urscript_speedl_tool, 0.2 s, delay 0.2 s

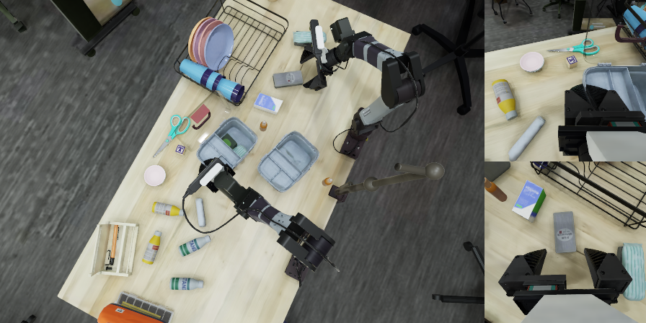R 229 1183 574, -66 75 -6, -9 1 100, 90. L -142 1151 210, -62 51 59, 69 0 72, 4. Camera 1244, -1 98 19, 100 1 0

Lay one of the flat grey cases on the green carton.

speedl(in_tool([-0.037, -0.030, 0.035, 0.10, -0.04, 0.09]), a=5) # right
rq_move(10) # right
speedl(in_tool([0.000, 0.000, 0.000, 0.00, 0.00, 0.00]), a=5) # left
rq_move(255) # left
